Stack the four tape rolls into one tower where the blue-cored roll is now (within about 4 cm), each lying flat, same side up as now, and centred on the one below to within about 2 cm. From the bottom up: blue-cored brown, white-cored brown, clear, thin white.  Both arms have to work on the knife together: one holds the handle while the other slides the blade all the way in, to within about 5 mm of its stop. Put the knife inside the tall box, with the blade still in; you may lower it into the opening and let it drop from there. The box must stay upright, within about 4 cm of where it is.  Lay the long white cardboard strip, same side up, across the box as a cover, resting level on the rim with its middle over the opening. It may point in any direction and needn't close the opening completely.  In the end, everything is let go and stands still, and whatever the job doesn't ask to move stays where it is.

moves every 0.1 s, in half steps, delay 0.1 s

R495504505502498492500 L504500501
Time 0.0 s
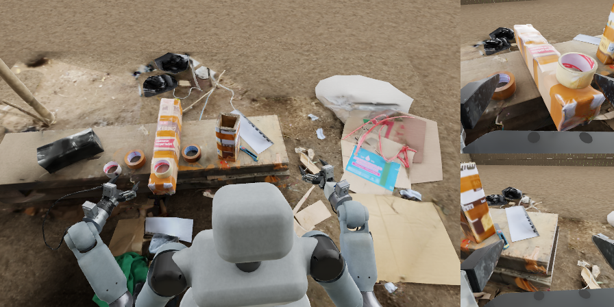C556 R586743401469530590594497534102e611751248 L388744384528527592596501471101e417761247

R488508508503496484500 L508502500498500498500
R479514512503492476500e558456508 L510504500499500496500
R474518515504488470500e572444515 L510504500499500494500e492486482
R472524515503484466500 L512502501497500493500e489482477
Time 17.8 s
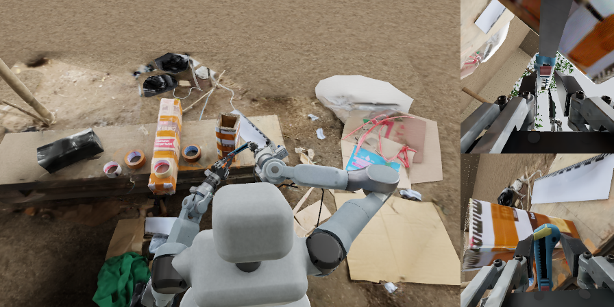C556 R520746427472555579553577465033e628698350 L501754418551502586446423535020e432774270

L502502500500500502480
L500500500500500500488
L500500500500500500488
L500500500500500500488
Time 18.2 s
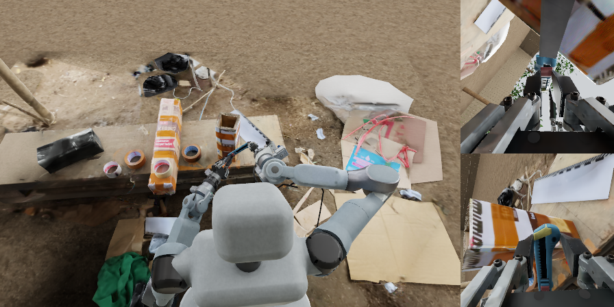C556 R520746427472555579553577465033e628698350 L501754418552503586446423535013e432775272

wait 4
L515492505
L530486513
L544478515
L546476516
L532484511e491500533
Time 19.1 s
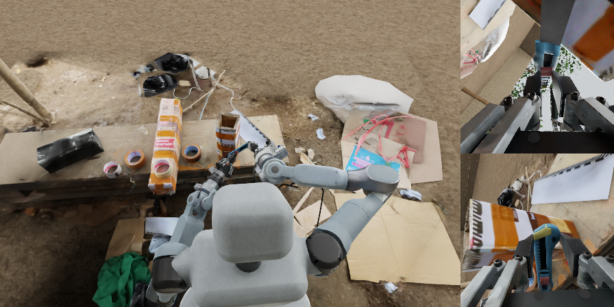C556 R520746427472555579553577464033e628698350 L508750421551503586446423535013e434776276

L527486510e483496533
L529486510
L529486510
L523490507
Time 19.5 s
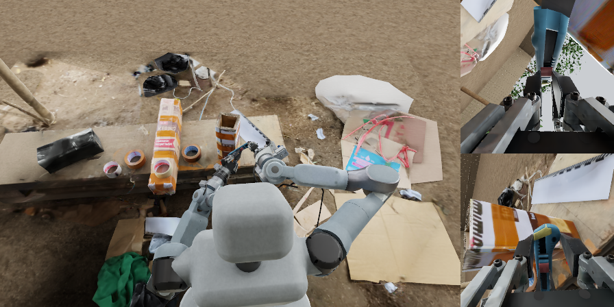C556 R520746427472555579553577465033e628698350 L513748423551503586446423535013e434776282

L519492506e489496524
L517492506e482494525
L516494503
L516494503
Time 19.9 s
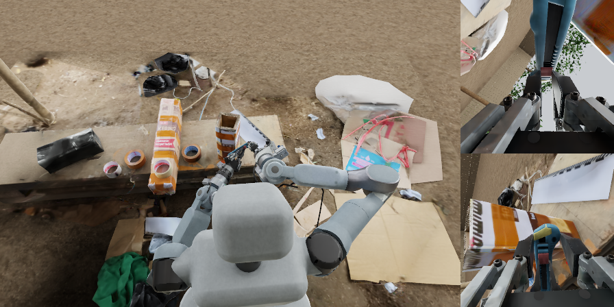C556 R520746427472555579553577465033e628698350 L516746424551503586446423535013e433775286

L515494505
L513494505e492496519
L508498502e489496514
L504498501
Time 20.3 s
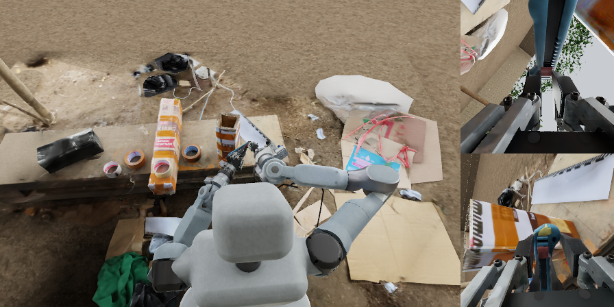C556 R520746427472555579553577465033e628698349 L518745425551503586446423535013e433775288

hold
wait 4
L502500498500500500514
L502500498500500500509
L502498498500500500506
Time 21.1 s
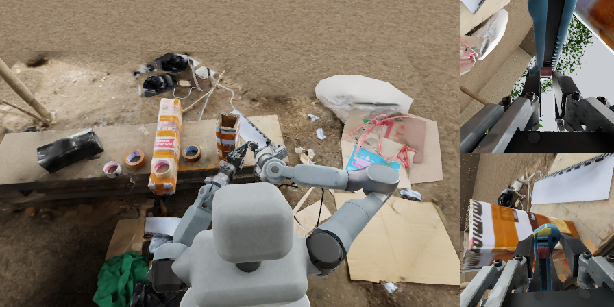C556 R519746426472555578553577465033e628698350 L518745425552503586446423535021e432775289

R503500505
R503500505 L491498484
R503500505 L484498470e475494474
R503500503 L471498461e468490460
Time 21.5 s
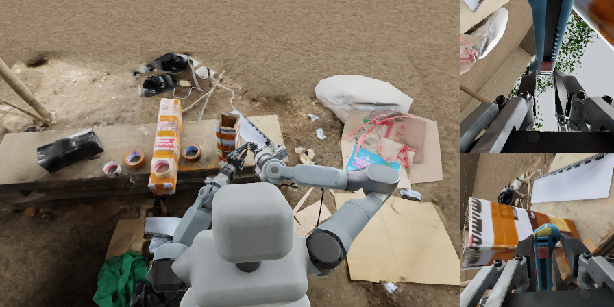C556 R520746426472555578553577465033e628698350 L517745422552503586446423535021e430774286

L466494458
L460488465501504506500
L455484472499506512500
L448480483501506516500e464484486
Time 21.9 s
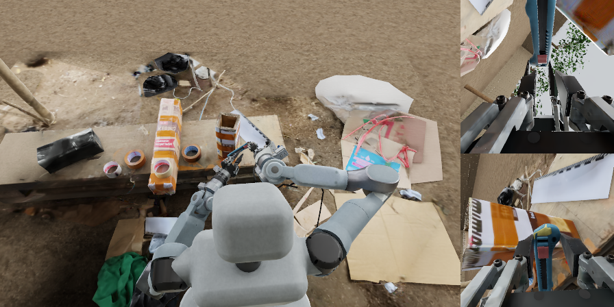C556 R520746427472555578553577465033e628698350 L509743415554505584451421536021e423771281

L448480487502508519500e467484491
R496478501501498496490 L444480492502508519500
R493458503502496490490 L442482494502506521500
R487434505507494485490 L451480498502506519500
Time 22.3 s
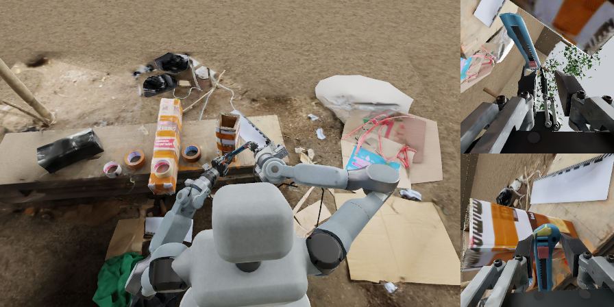C556 R520743427473556578556575465033e627695351 L499740412557513581465415539021e415768280

R484424507508492481490e479470522 L459482500501506516500e488492508
R482422506508490479490e477472522 L461486502501506515500e501500506
R482418508510492480490 L460484504503506515500
R482418508511492478490 L458490503503506517500
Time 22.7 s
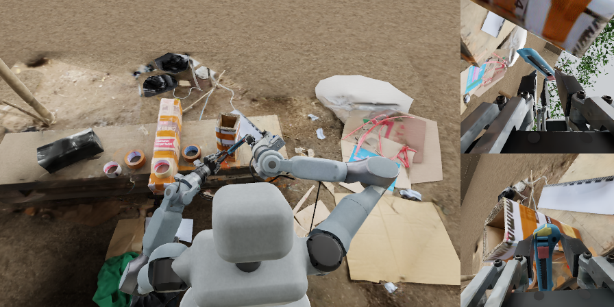C556 R517729428477556580569567472033e623688355 L492738412560520578477412541021e410765282

R484424509510492480490 L460492504501504515500e492494510
R485426511513492478490 L458494505501506516505e501500515
R483426513516492475490 L454490507500506518505
R484440509512494480490 L458492507501504515500
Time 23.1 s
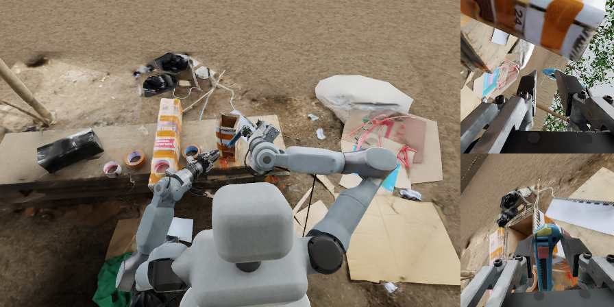C556 R514714429481552583580557482033e617678358 L484737412561528574490410542025e407763285

R483442511512492480490 L460494508503506517500e494494519
R482436517518490475490 L453500508500508520500e497496524
R487450514514494483490e478434495 L461492510501504513500
R485456515514494481490e475428491 L459496510501504515505
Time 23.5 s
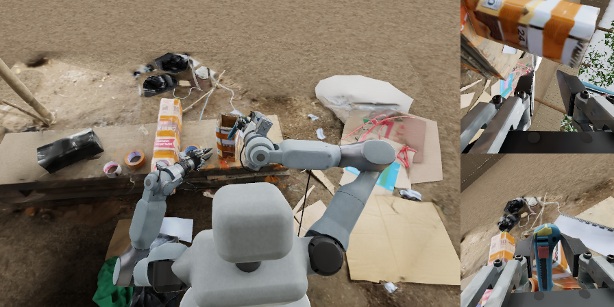C556 R510704432483547587588546492033e612669360 L476736413561534572502409541026e405761289

R480440524520490474490 L451502508500508520505e488488526
R482456517514492483490 L461498510501504515500e507502524
R481464523514494484490 L463496511501504515500
R471460533520490476490e468448495 L453504508500510520500
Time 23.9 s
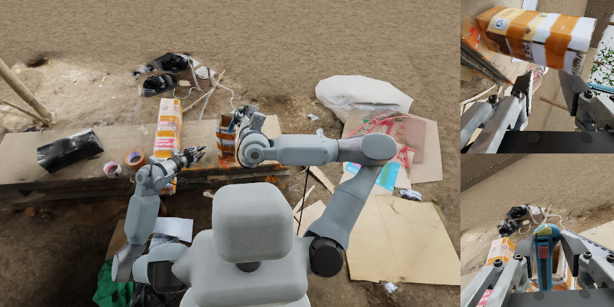C556 R507695436484539591594533502033e607659359 L469737414560542568516410541030e402758293

R465462542520488476490e464448494 L440504514501510525506e470470524
R472472547519490477490 L440508514501508525506e473470521
R473494549519490479490 L442506514501508523506
R470512547517490479490 L442510512501508525500
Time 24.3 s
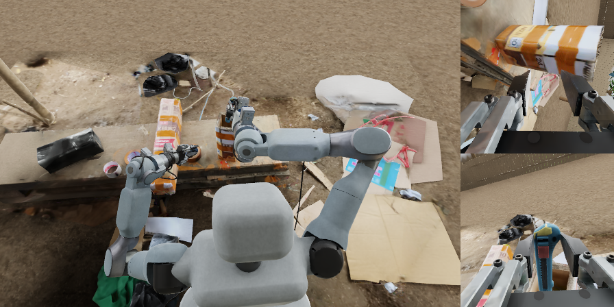C556 R499689445481527594598516515033e601654360 L458739416557551564535414538036e396751297

R478538536514490481490 L444512513501508525500
R486550528514490481490 L445512511499508524500e449438501
R497564516509494486490 L445514511499508522505e446430497
R499566504504496493490 L443516510501508525505
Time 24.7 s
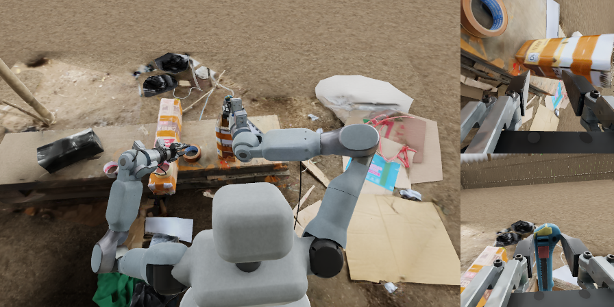C556 R496697452478520596597502522033e597655363 L446741418551560561552422534039e389742299

R500566498 L447518509499508522506
R498560498 L451514508500508520500e468446497
R498542498 L464510507499504514500e465444491
R500532498 L469510504499504512500
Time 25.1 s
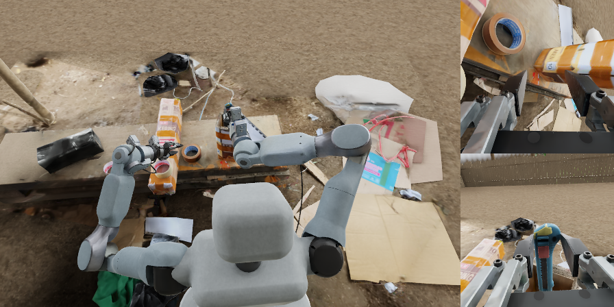C556 R496708451477520595597501523033e595659366 L437743420545567559564429531045e383733298

R500528498 L475510503500506510500
R500530498 L472508504500502510500
R500520500 L479506504500500508500e481464492
R502514500 L485504501501502506500e478458487
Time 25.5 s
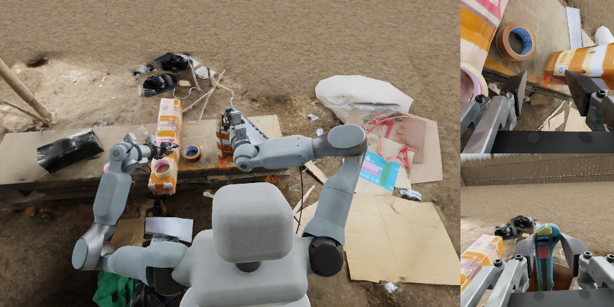C556 R496713451477520595597501524033e594662367 L434745421543569558569433529045e381729298

R502514500 L482508500499502506500
R502516500 L485508501499502504500
R500516500 L484506501501502506500
R500516500 L485504501501502506500e484462490
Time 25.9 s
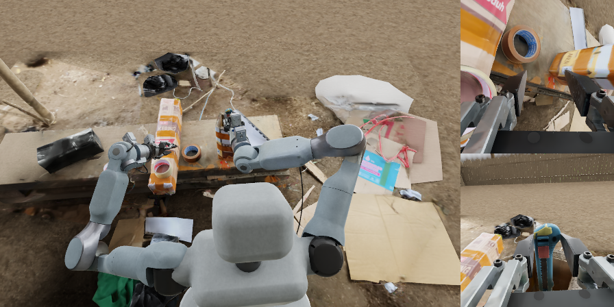C556 R496716451477520595597501524033e593663368 L431746421541571557572436528045e378724297

R500510500 L488504499
R502504500 L492504500
L496502499
hold
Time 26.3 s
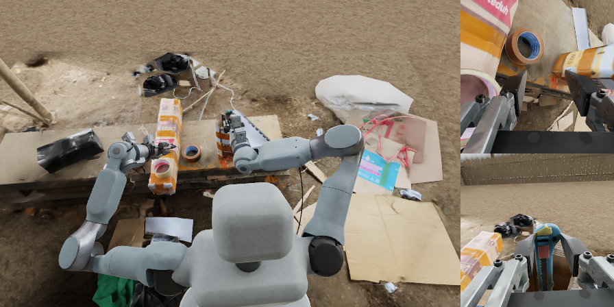C556 R496717451477520595597501524033e593663368 L430746421540571557573437527045e376719296

hold
R500500500500500500524 L492502500
R500502500500500500524 L485504503
R500502500500500500521 L475508503
R500502500500500500507 L469512504
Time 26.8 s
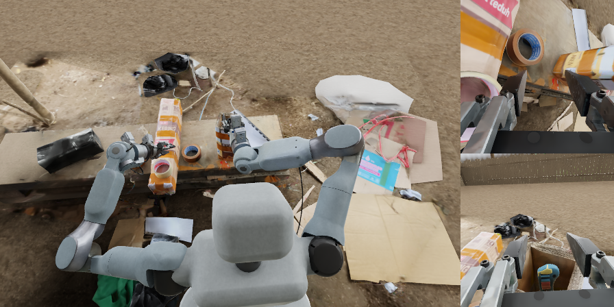C556 R496717451477520595597501523055e593663368 L427747422541571557572436527045e375714294

R500502498 L465516503499504504500
L465516503499506506500
R504492480 L457516501500506508500e488402491
R509484465 L455516501500508508500e493410494
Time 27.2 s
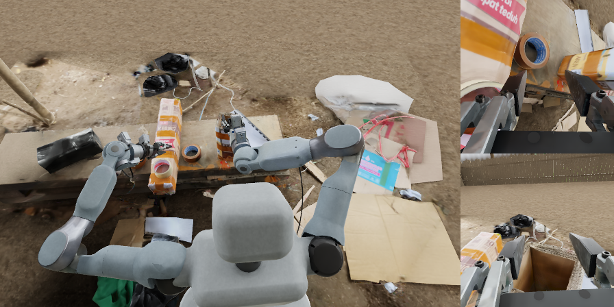C556 R496717450477520595597500523056e595663367 L422749423541571557575438524045e372699293

R524470466500494502500 L455514501500508510500e498406500
R539464471500488502500 L447514501500510510500e506380509
R553476489499486504500 L440514502499510512500e513376515
R555492499497484503500 L431514500501510513500e517382516
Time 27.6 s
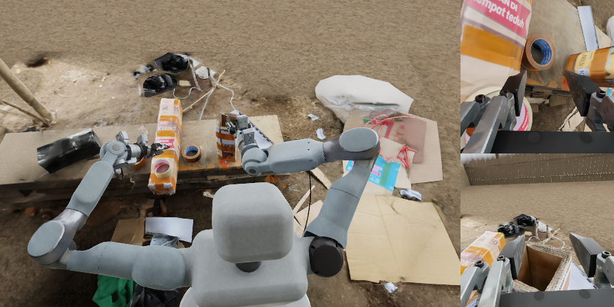C556 R503711445470520593595502530056e606662360 L421751424543572554578440519045e372684295

R560514509495486503500 L420512499501508515500e519396514
R557520512497486503500 L422512500501506515500e519418516
R552536515496486501489 L440510504499504512505
R547544518496486501489 L460514504500506510505
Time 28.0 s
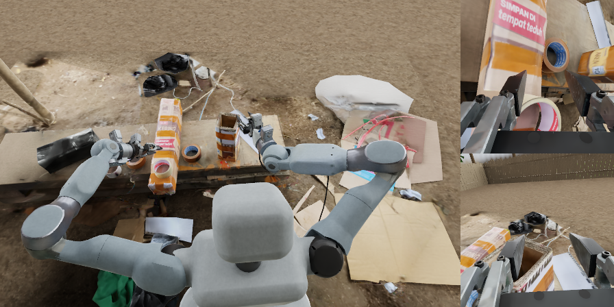C556 R514715447459521588591505541053e621666351 L409754424540575553584447513046e375670298

R541550521495484503485 L467514503500506510500
R536554524494484501491 L469514504500506510500
R531556527492486498487 L469516504500508510500e515470524
R525556528492486498491 L469518504500506510500e519466527
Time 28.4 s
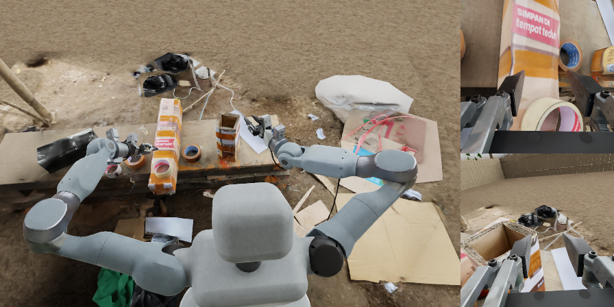C556 R519725451447524581585508553037e628671346 L403756425538577551588452507049e377666302

R518558528492486498487 L465518503499504512500
R517560528493486496491 L467516503500506510500
R510560529493486494488 L469518504502506511500
R506558530493486492492 L469520504502504511500e520468529
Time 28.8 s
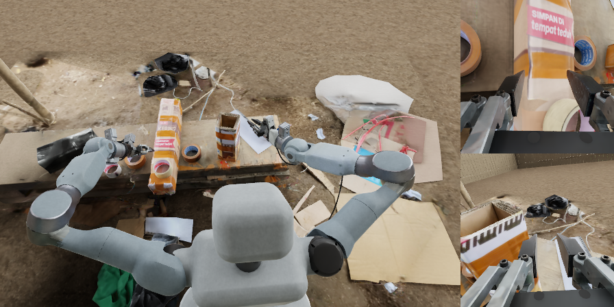C556 R521737456438529573578510562022e627674348 L396759426533580550591460503049e380661306

R500558529494486491488 L473520502500504510500e527460534
R500558531492486490491 L467520501499504514500
R496558530492486490491 L467520501501502513500
R497556532494486489495e471520533 L473522500499502512500
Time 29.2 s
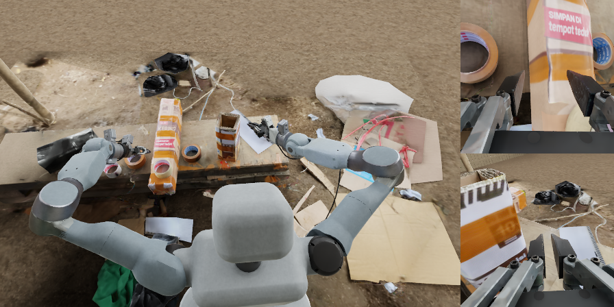C556 R520748461433537564571509570008e622676354 L391763426529582550594467500049e383657311

R494558529495486487493 L475522503499502512500e521480527
R491552531494488489500 L474522505501502513500e522478529
R487550530495486487500 L471526500501502515500
R489552530495486487500 L472528498501502513500
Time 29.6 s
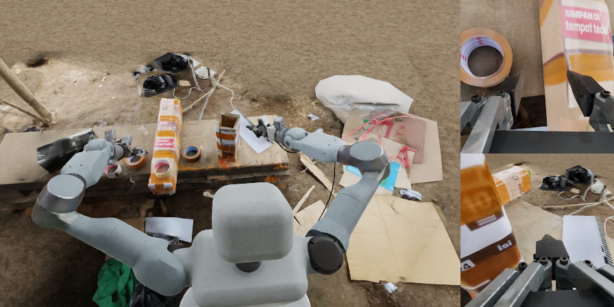C556 R517760466430546554563506577000e614680361 L385767427522584551597476499049e385655314

R489554530497488487500 L477526501501502513500
R489556530497490485500 L477526503501500513500e510498519
R488556528497488485500 L481526504501502513500e510498521
R487554530497488487500 L481528502499502512500
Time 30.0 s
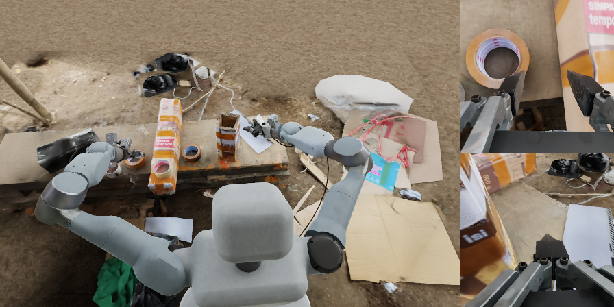C556 R513771471430554546555502583000e603684368 L380771428515584552599485497049e386656317

R491556533498494491500 L481530504502500511500
R489554532 L482528506502500511500
R486554528 L486528507502500511500
R484546525 L490524510502502509500
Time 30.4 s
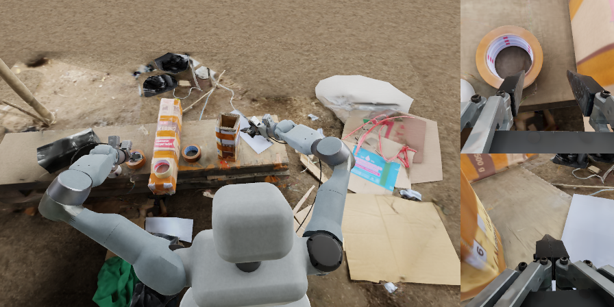C556 R510782476431558543553501585000e594691373 L376777430508584553600493497049e387657320

R490530518 L496518507501502506500
R493522515 L496516507501500506500
R493520515 L499514512e498512508
R489522512 L500516508501500504500e497514505
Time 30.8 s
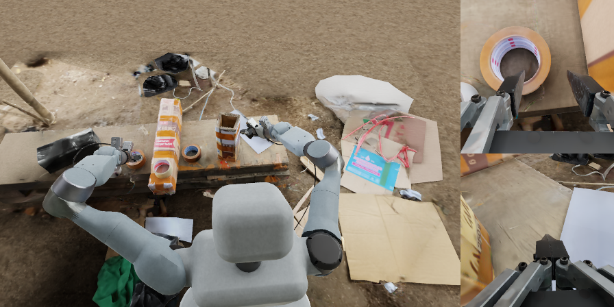C556 R508788480431558543553501585000e588698375 L375780431505584554600497496049e388659322

R494516511 L499512506
R494512509 L502510502
R496510509 L501508504
R494510507 L501506506
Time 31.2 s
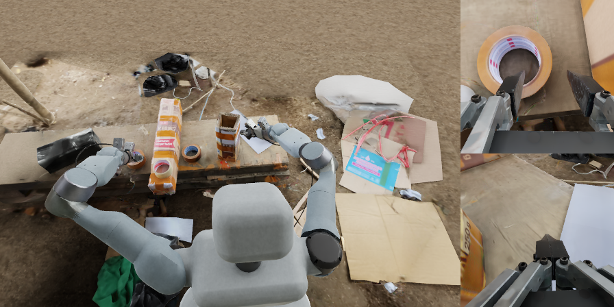C556 R507792481431558543553501585000e584702375 L375782432503584554600498497049e388660323

R494508507 L503506507
R494508507 L503506507
R495506505e481504504 L503504505
Re487498503 L503502503
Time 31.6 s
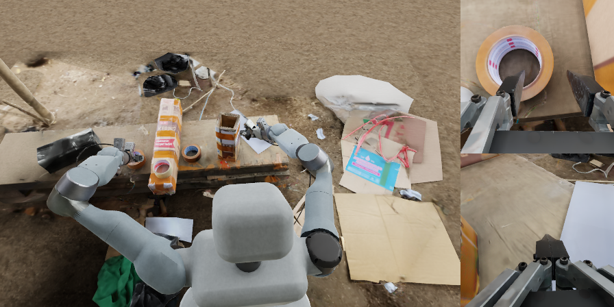C556 R506793482430557543554501584000e581704376 L375783433503584554600498497049e388661324

hold
R503496503
R502496502
hold
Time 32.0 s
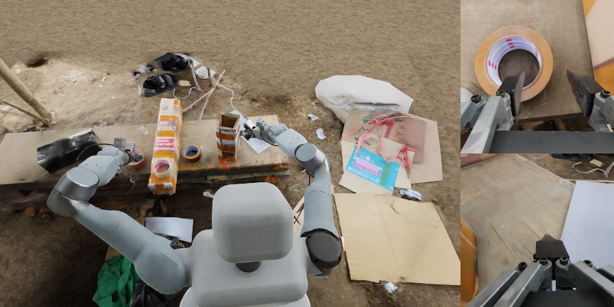C556 R506794482431558543553501585000e580704376 L375784433503584554600498497049e388662325

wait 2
L500512510
L500524518
L501536523
L499542526
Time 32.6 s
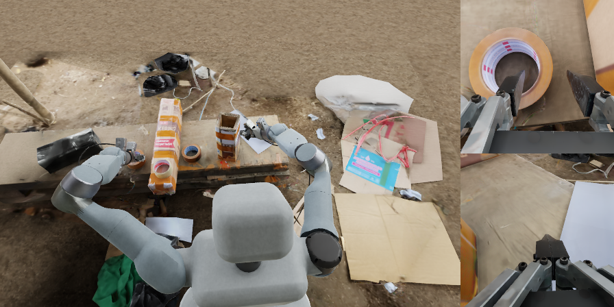C556 R506794483431558543553501585000e580704376 L375788436503584554600498497049e389665328

L499540524
L497534522
L498518512500500500460e498522508
L497506503500500500460e495510497
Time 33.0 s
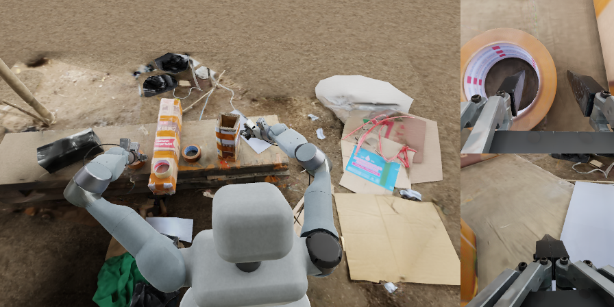C556 R506794483431558543553501585000e580704376 L376794440504584554600498496038e391670334

L496500499500500500462
L497502497500500500479
L497502497500500500479
L497502497500500500479
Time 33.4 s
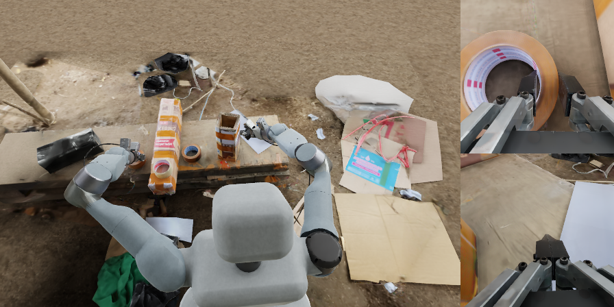C556 R506794483431558543553501585000e580704376 L376794441504584555600498496021e391670333

L497480497
L498456498
L499438504
L500434508
L499460504
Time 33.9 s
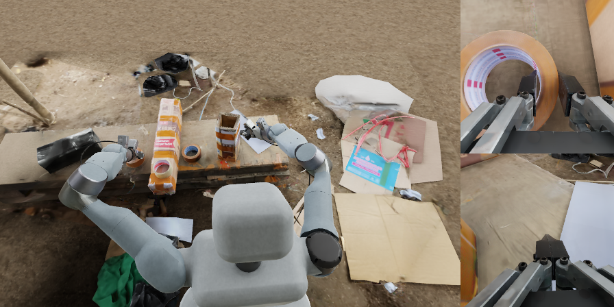C556 R506794483431558543553501585000e580704376 L375785440504584554600498496021e390666330

L499482504e491500486
Le492506490
L502496502
L503496505
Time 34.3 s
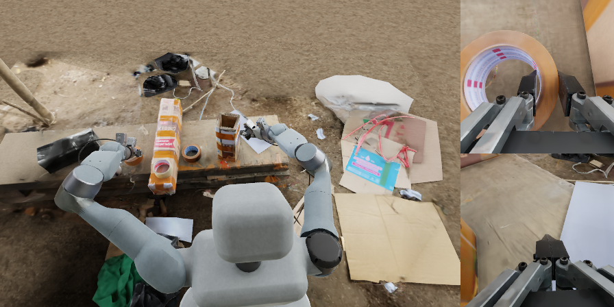C556 R506794483431558543553501585000e580704376 L375783440504584554600498496021e389665328

L502496502
L501496504
L501496504
L502496502
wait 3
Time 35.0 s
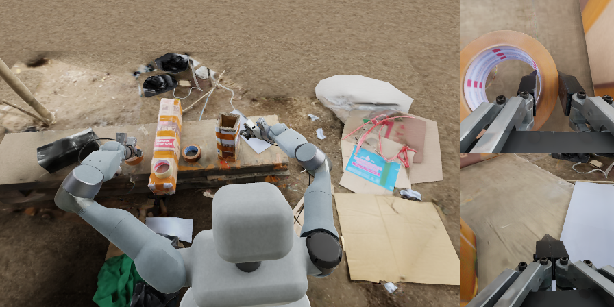C556 R506794483431558543553501585000e580704376 L375783440504584554600498496021e389664327

hold
L504478501
L508458500
L520442500
L533442497
L542440497500502500490
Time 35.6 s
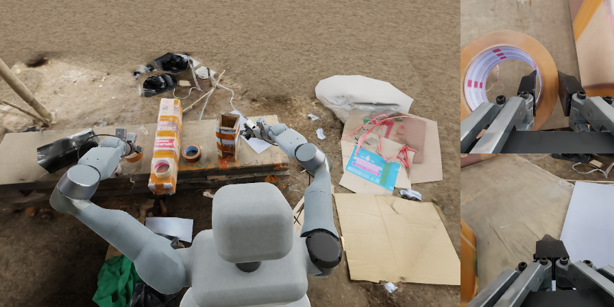C556 R506794483431558543553501585000e580704376 L379773440503584554600499496021e389659324

L548444496
L553448499
L560452498
L539470500
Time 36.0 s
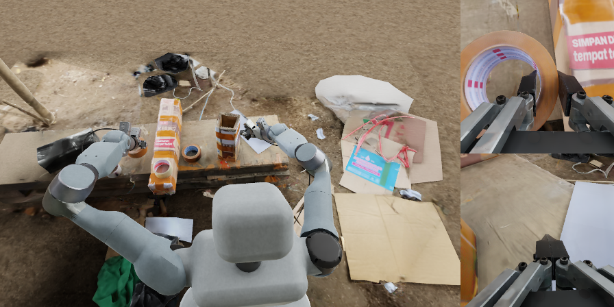C556 R506794483431558543553501585000e580704376 L389762440503584554600499496021e390653321

L541472500500502502490
L549470498
L545474501
Re491492502 L541480500
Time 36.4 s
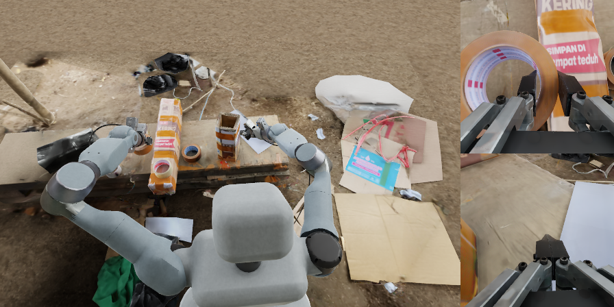C556 R506794483431558543553501585000e580704376 L398756441503584555600500495021e393648320

Re491492502 L544484497e527468508
L563478503e534464513
L558480504
L557488502
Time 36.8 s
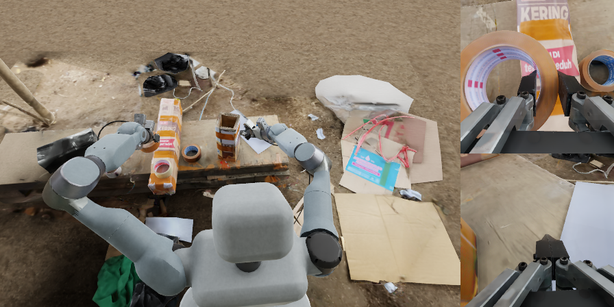C556 R506793483431558543553500585000e579703376 L407753441502584554600500496021e397644322

L562490505
L564492505
L564498505
L564504505
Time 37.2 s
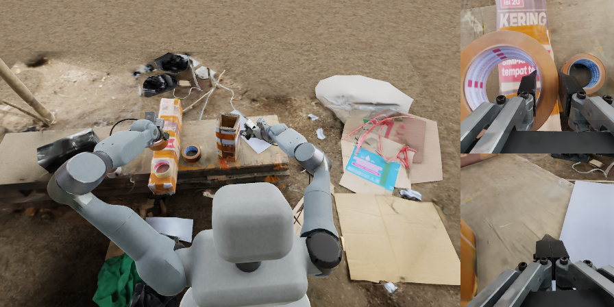C556 R506794483431558543553501585000e579703376 L420750442502584554600500496021e401641325

L562508505
L562512505
L562514507
L562518507
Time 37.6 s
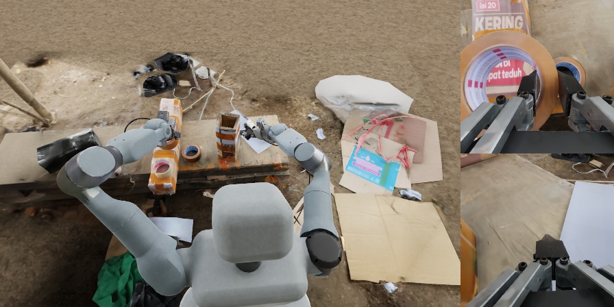C556 R506794483431558543553501585000e579703376 L432752444502584554600500495021e407640330

L560520507500500498490
L558526506
L556528508
L555532510e501536533
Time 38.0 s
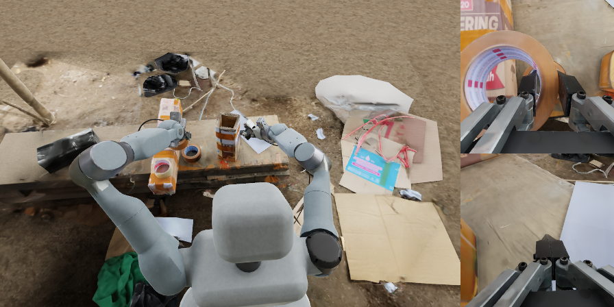C556 R506794483431558543553501585000e579703376 L444756445503584555600499496021e411642336

L553534511498498498490e495544534
L547544510
L538548512
R500514500 L520556512e497550532
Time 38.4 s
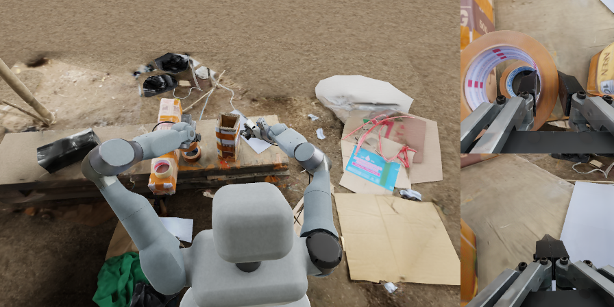C556 R506794483431558543553501585000e579704376 L454764448504584554600498496021e412649343

R500528500 L506560509e486558526
R501526496 L499540504
R502516498 L495532503
R502508502 L491530506
